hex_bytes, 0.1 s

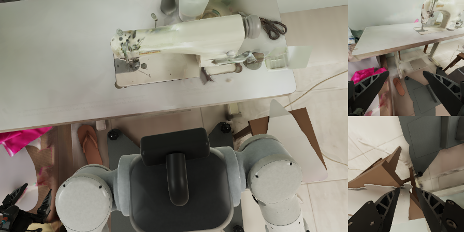R 412 1357 23, 9 93 37, -97 0 24, 38. L -460 990 -51, 20 58 79, 97 -1 -24, 82. Camera 1075, 0 98 20, 100 0 0

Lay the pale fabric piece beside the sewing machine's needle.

8018028128008008008D4800800800800800800000
